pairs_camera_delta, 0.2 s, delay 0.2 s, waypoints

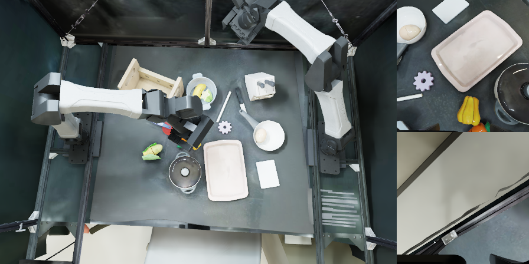R 126 -369 964, -10 -22 97, 75 63 22, 72. L -27 5 885, 49 45 74, -56 82 -13, 72. Camera 983, 0 -23 -97

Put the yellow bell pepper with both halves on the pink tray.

R: position x=-1 y=+0 z=+0 rotation rx=+0.0 ry=+0.3 rz=-0.3 grip=-1 | L: position x=+0 y=+10 z=+16 rotation rx=-0.1 ry=+1.7 rz=-0.9 grip=+1
